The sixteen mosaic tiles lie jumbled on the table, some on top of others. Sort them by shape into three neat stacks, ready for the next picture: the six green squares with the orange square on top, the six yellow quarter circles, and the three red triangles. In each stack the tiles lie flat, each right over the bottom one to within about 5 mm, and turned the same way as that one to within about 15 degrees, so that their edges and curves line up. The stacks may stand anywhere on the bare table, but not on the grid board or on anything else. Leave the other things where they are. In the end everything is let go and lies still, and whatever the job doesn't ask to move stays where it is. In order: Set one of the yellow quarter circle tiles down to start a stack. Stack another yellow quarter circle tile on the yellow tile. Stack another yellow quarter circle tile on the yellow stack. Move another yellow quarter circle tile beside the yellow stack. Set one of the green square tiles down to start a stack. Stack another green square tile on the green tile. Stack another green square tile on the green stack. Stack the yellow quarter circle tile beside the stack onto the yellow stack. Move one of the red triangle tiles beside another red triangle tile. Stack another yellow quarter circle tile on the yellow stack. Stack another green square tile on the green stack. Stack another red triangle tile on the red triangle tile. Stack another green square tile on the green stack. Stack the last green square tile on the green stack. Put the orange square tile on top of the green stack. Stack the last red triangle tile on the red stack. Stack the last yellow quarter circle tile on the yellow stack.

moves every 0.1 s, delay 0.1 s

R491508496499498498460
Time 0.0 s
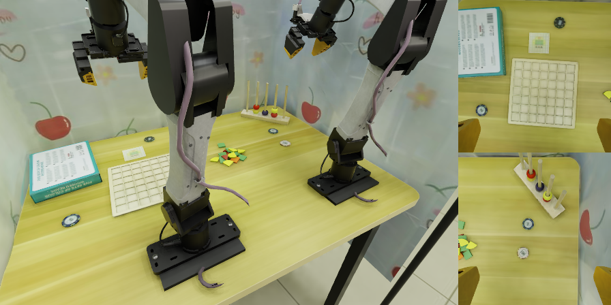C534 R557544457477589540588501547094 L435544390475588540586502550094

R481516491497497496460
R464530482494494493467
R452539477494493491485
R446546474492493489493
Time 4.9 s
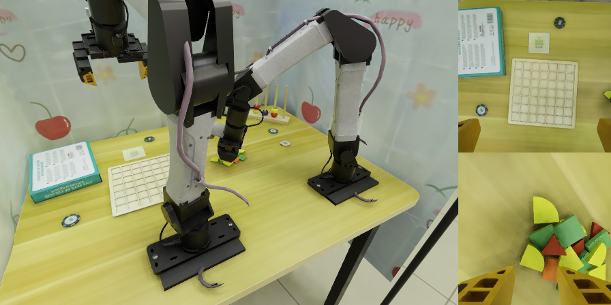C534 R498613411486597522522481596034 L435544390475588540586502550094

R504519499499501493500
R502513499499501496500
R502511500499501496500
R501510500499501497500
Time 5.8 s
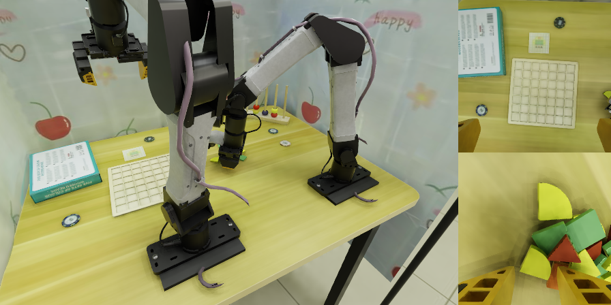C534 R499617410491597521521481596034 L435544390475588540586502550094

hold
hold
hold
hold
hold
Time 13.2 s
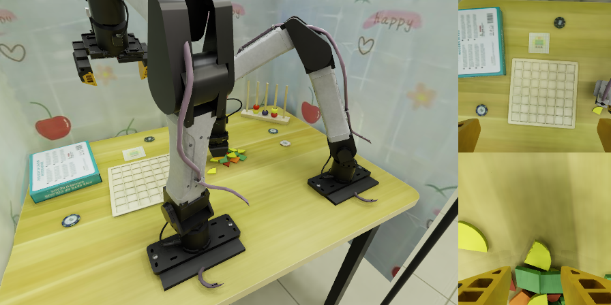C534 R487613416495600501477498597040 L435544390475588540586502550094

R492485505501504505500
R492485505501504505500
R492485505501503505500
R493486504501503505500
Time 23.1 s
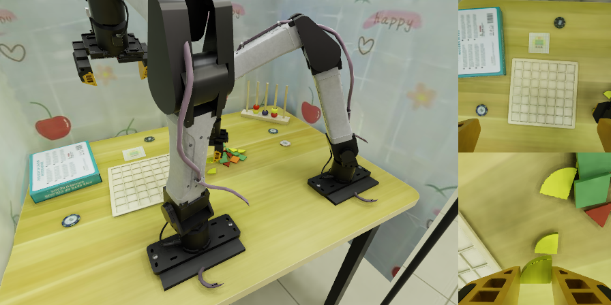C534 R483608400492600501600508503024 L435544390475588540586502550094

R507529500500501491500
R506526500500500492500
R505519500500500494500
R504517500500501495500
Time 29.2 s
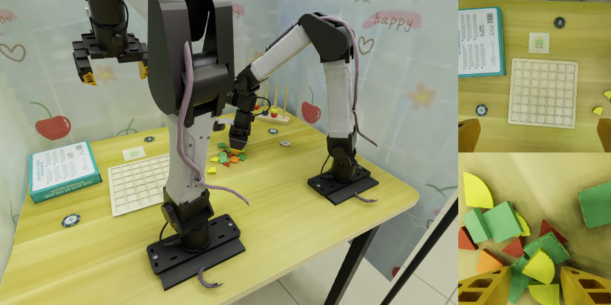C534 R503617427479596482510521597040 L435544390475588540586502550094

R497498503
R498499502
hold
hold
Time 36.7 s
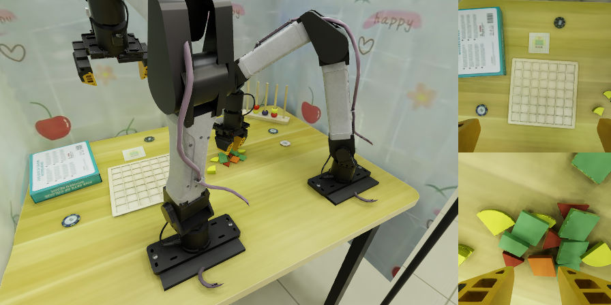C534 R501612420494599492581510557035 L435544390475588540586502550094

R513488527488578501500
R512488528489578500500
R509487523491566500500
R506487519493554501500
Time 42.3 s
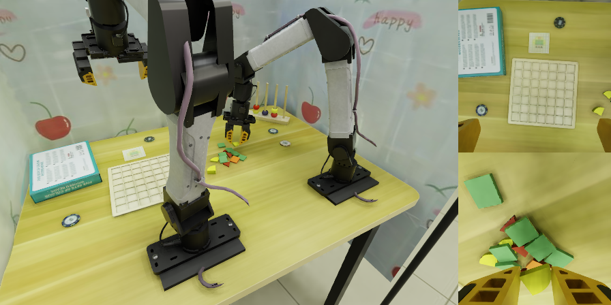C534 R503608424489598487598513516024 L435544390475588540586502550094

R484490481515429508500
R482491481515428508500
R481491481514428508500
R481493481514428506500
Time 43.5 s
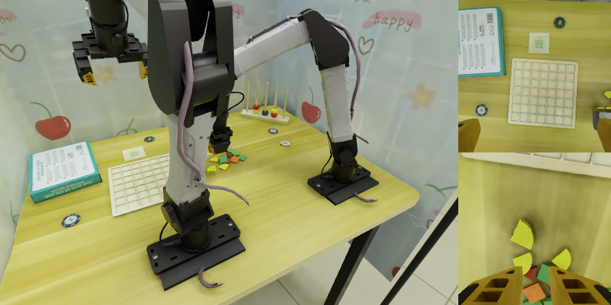C534 R484605403489599499431494572021 L435544390475588540586502550094

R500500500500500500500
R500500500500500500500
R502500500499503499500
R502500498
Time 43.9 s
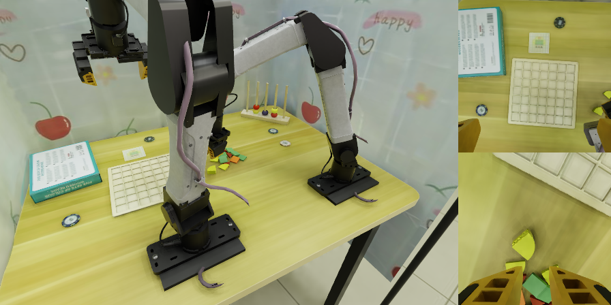C534 R483605402489599499421492561021 L435544390475588540586502550094

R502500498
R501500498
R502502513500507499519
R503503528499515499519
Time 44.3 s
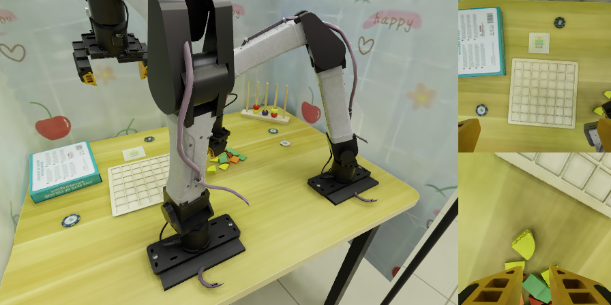C534 R483605402489599499421492560029 L435544390475588540586502550094

R504506549499526499510
R505509564499535499500
R507511570498539498500
R508511570498541498500
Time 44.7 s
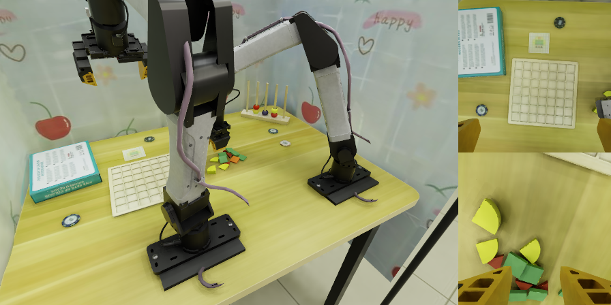C534 R484607421490599501442493581039 L435544390475588540586502550094

R506509560499537499500
R505509550499532499500
R503506528499521499500
R502505513500512499500
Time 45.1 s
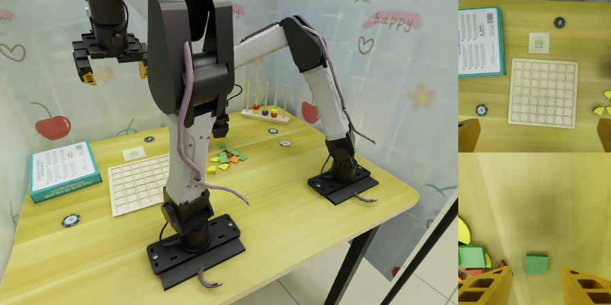C534 R486609439490599504472494596039 L435544390475588540586502550094

R502503503500506499500
R502503501500504499500
R502503501500504499500
R502503500500503499500
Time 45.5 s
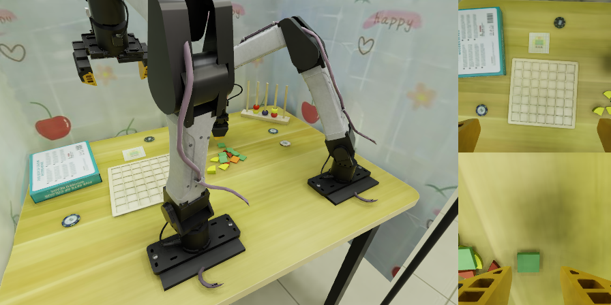C534 R486609440491599504475494597039 L435544390475588540586502550094

R502503500
R502503500
R502503500
R502503500
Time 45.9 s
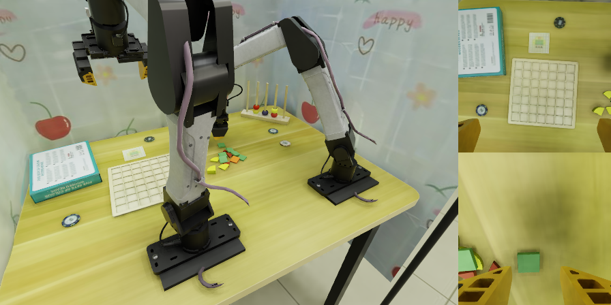C534 R486609440491599504477494597039 L435544390475588540586502550094

R502502499
R502502499
R502502499
R502502499
R502502499
R502502499
R502502499
R502502499
R502502499
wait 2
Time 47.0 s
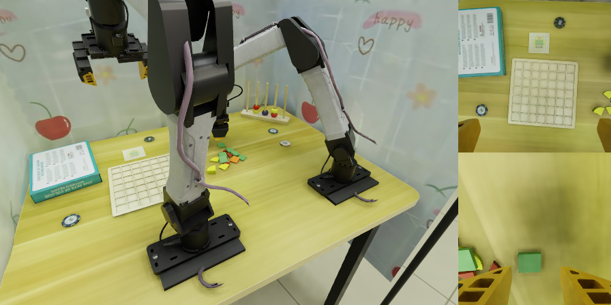C534 R487609440492600504477494597039 L435544390475588540586502550094

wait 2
R502509500498501497500
R504519500497502495500
R504524500497502494500
R504521500497502495500
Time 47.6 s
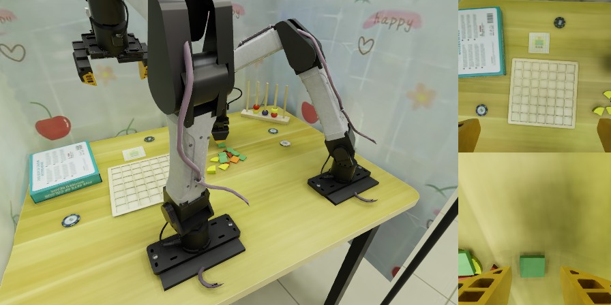C534 R488615439497600501477498597039 L435544390475588540586502550094

R502512501498501497500
R501506502
R499502503
R499500503
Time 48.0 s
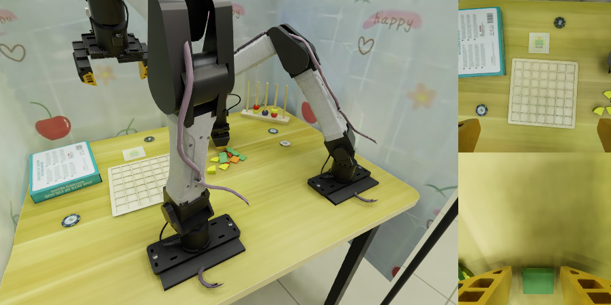C534 R489618438500600500477500597039 L435544390475588540586502550094

R499500503
R499500503
R499500503
R499500503
R499500503
R498499502
R499499502
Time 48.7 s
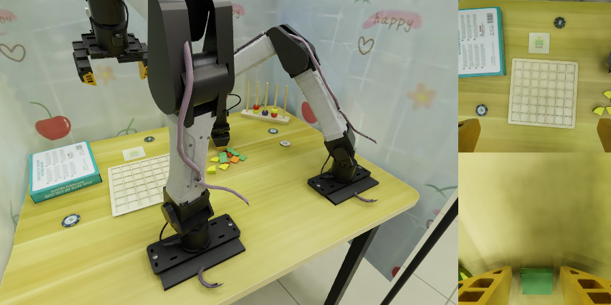C534 R489619439500600499478501598039 L435544390475588540586502550094

R499499502500500500481
R499499502500500500481
R498499501500500501490
R498498500
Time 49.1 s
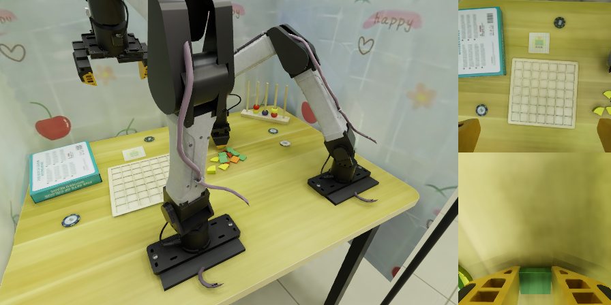C534 R489619439500600500478500598024 L435544390475588540586502550094

R498499500
R498499500
R496490502501500503506
R494482503502500505500
R491473504504500507500
R488463506505500510500
R501461504505496509500
R514461502505491509500
R535470499504485506500
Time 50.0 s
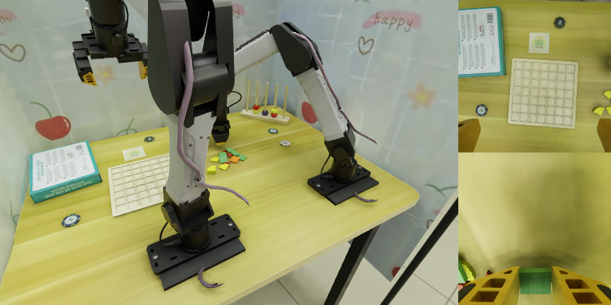C534 R489615440497600501477498597024 L435544390475588540586502550094

R549483495503480502500
R549495493503479501500
R542501493503479501500
R527507494501484500500
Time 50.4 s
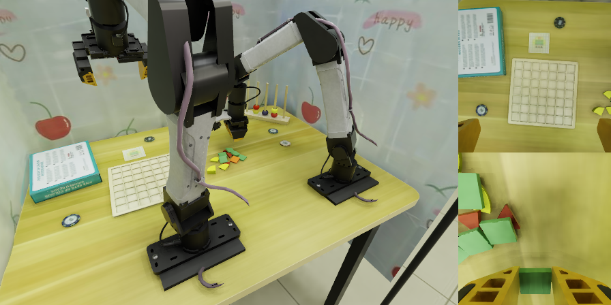C534 R506612438496600503462496593024 L435544390475588540586502550094

R516511495499489497500
R508510496498493497500
R506512496498495497500
R506512496498497497500
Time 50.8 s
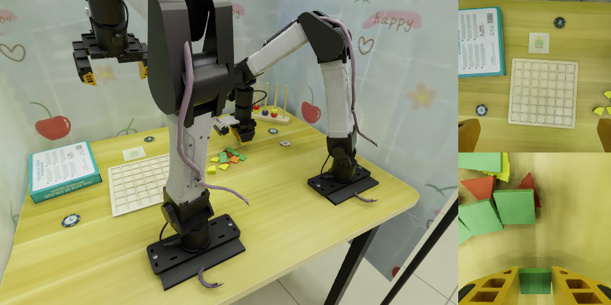C534 R509615438498600501456498590024 L435544390475588540586502550094

R505509496498497498500
R504505497
R504503497
R503503497
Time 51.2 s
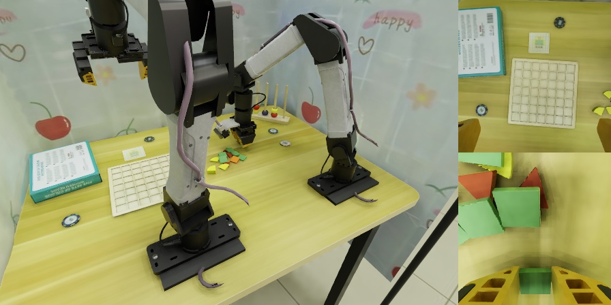C534 R510617438500600500455500589024 L435544390475588540586502550094

R503503497
R503503497
R503502497
R502501497
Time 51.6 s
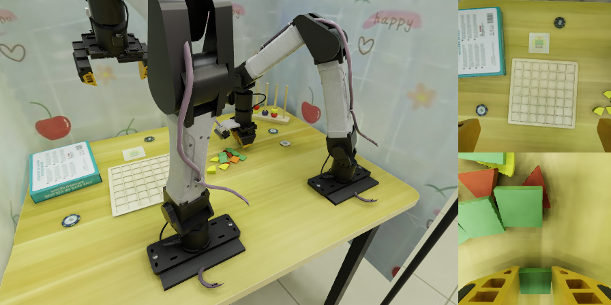C534 R510618437500600500454501589024 L435544390475588540586502550094

hold
hold
hold
R499498500
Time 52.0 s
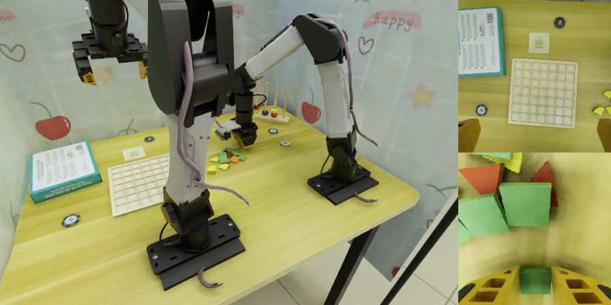C534 R510618437501600499453501588024 L435544390475588540586502550094

hold
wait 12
R500499500501501500517
R500499500501501500517
R500499500500500500510
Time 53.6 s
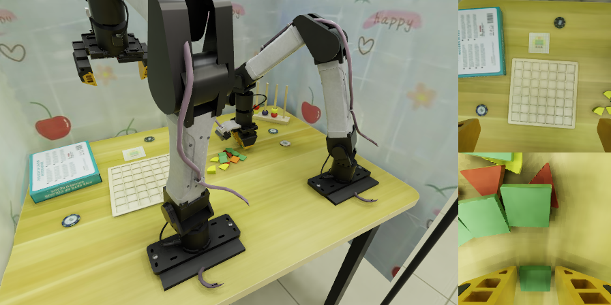C534 R510618437500600499453501588040 L435544390475588540586502550094

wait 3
R498493501501500502500
R497487502503500504500
R495479503504500506500
R494476503505500507500
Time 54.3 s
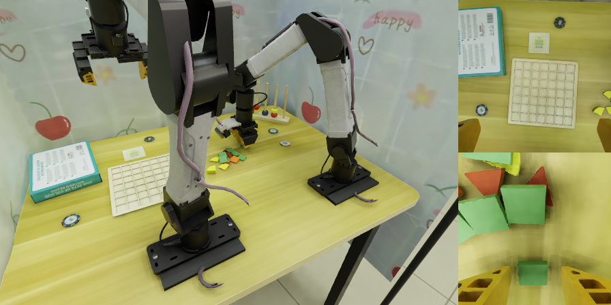C534 R509614437497600502453497588040 L435544390475588540586502550094

R493481497504510506500
R492486492503519504500
R487492483503538506500
R482495476504553508500
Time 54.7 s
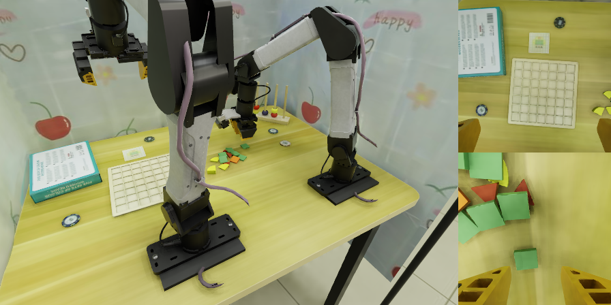C534 R507608436490599507467490594040 L435544390475588540586502550094

R481497473504565512500
R481498474503572515500
R483500476502575517500
R483500478501576519500
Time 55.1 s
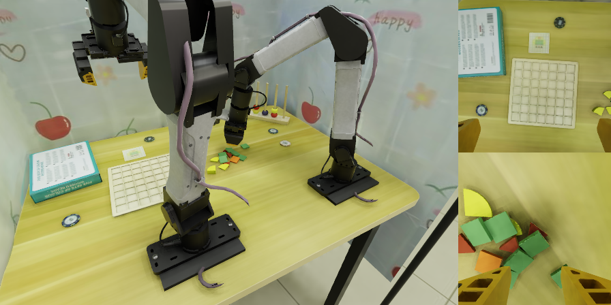C534 R499607426483597518528487595040 L435544390475588540586502550094

R483500479500576522500
R482499479500575525500
R487501484500564523500
R491503490501553519500
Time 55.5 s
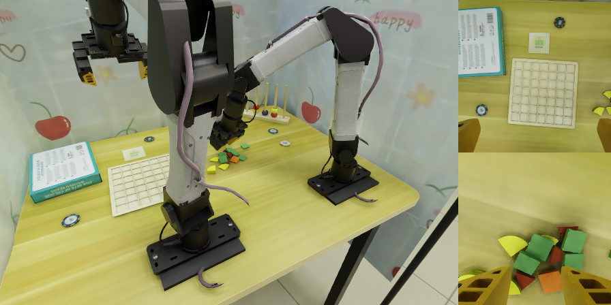C534 R492606416478593530583502556040 L435544390475588540586502550094

R498505499501536511500
R500506502502522505500
R501507504503512501500
R501507503504506499500
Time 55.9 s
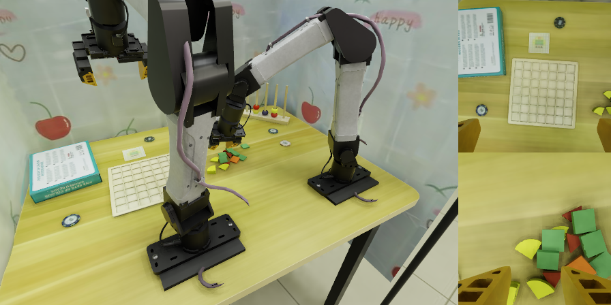C534 R492605416477591535594512531040 L435544390475588540586502550094

R501507502504503498500
R501508501504502497500
R501507501503501497500
R500505501
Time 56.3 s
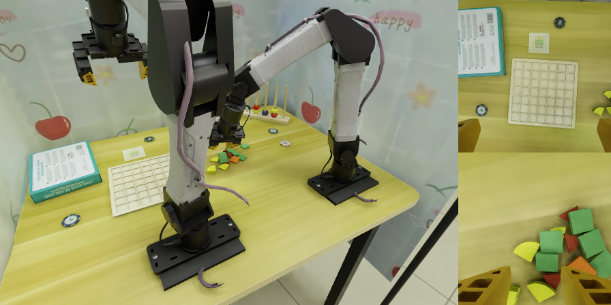C534 R492607416479590538595510528040 L435544390475588540586502550094

hold
hold
hold
hold
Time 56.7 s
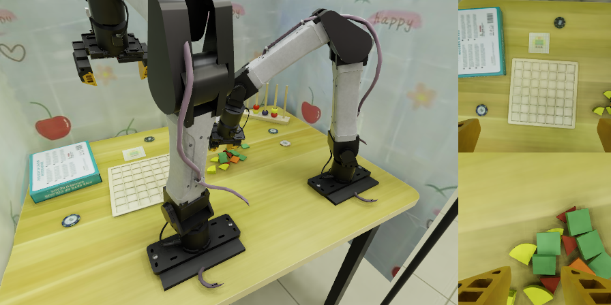C534 R492608416480590539596509528040 L435544390475588540586502550094

hold
R498499499
R498499499
R498498500
R498498500
R498498500
R499498500
R499498500
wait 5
R501509501499500497500
R502519502499500494500
R503524503499501493500
R505525503499501492500
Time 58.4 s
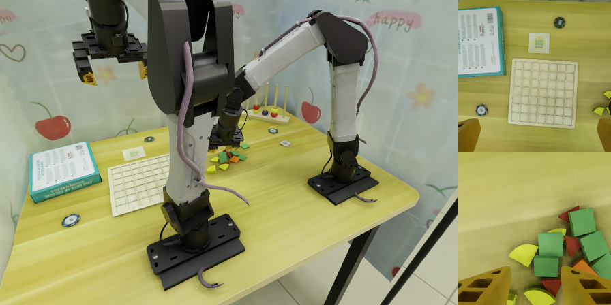C534 R492612416484591538596504528040 L435544390475588540586502550094

R503516503499501495500
R502511503499501497500
R502506503
R502504503
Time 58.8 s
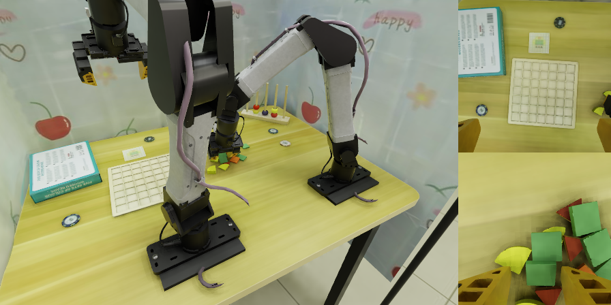C534 R493615416488592538596501528040 L435544390475588540586502550094

R502504503
R501503503
R501503502
R501502501
hold
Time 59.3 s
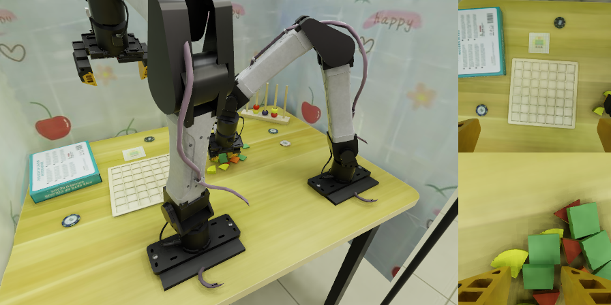C534 R493616416489592538596500527040 L435544390475588540586502550094

hold
hold
R500501501
R500502501
R500502501
R500502500
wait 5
R501501500500500499479
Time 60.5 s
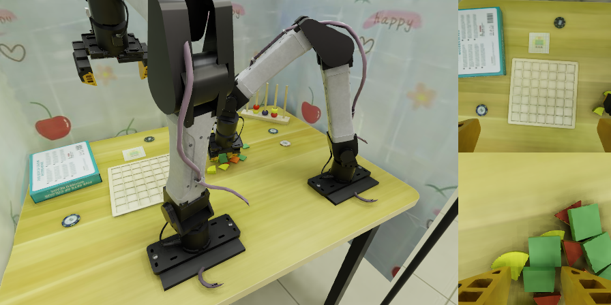C534 R493616417489592537596500527040 L435544390475588540586502550094

R501501500500500499479
R501501500500500499490
hold
hold
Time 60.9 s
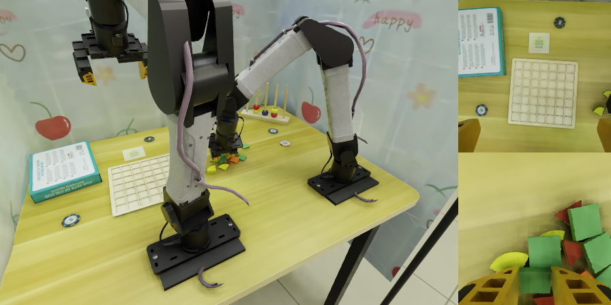C534 R493616417489592537596500527024 L435544390475588540586502550094

hold
R499492499500499502506
R497484498501499505500
R495474497501499508500
R493464495501498511500
R505467510496495507500
R518476526491492501500
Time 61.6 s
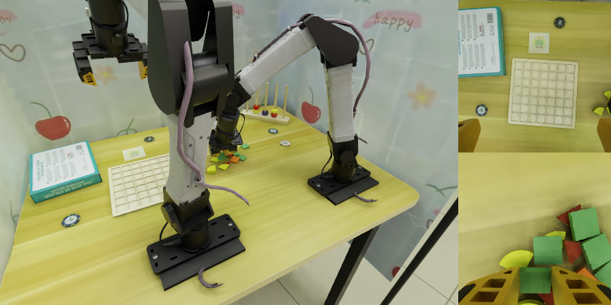C534 R492611417483591537596506529024 L435544390475588540586502550094

R535488544485488494500
R544495552480483490500
R539495545479479493500
R524491538481478498500
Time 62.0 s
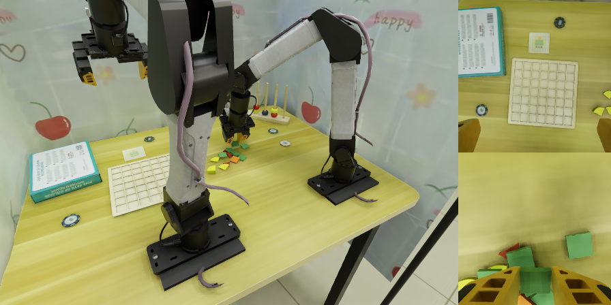C534 R509610436495598518595499531024 L435544390475588540586502550094

R505492519488481502500
R496496504493485503500
R493496495496490504500
R493495495498494503500
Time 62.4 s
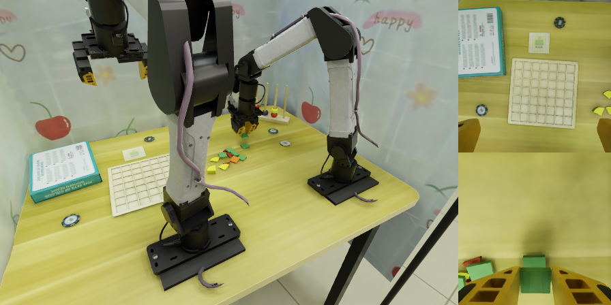C534 R511609443494599508590502543024 L435544390475588540586502550094

R494495496499497503500
R494495497499498502500
R496496498
R496497499
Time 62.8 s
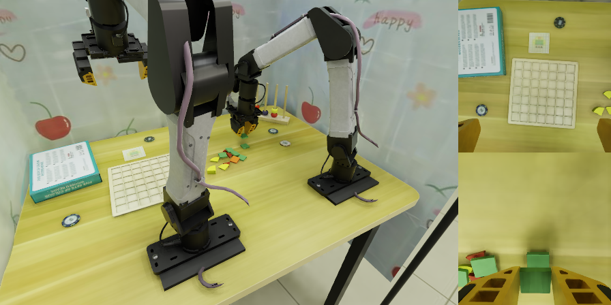C534 R511608442492600506589504546024 L435544390475588540586502550094

R498498499
R498498499
hold
hold
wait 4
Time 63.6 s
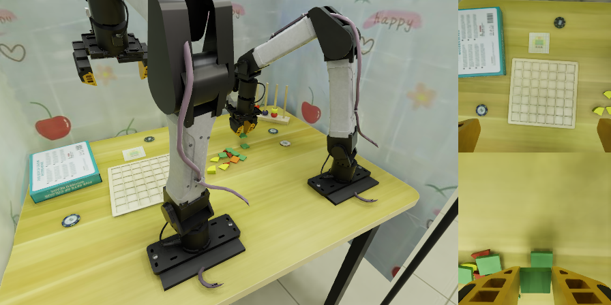C534 R510608441491599506588505547024 L435544390475588540586502550094

hold
R502509498499499498500
R503518497497498495500
R506524495495498493500
R507527495495499493500
R506519496496499495500
R505514497497499496500
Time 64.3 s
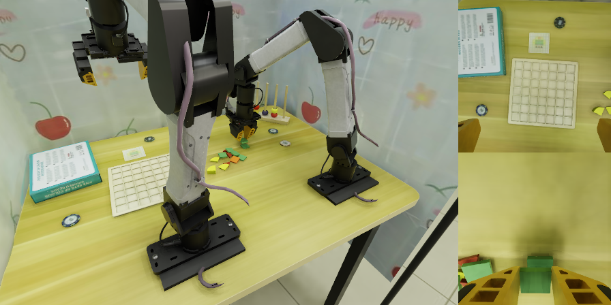C534 R511613440497600502588502547024 L435544390475588540586502550094

R504511497498499497500
R504509498498499497500
R503507498
R503507498
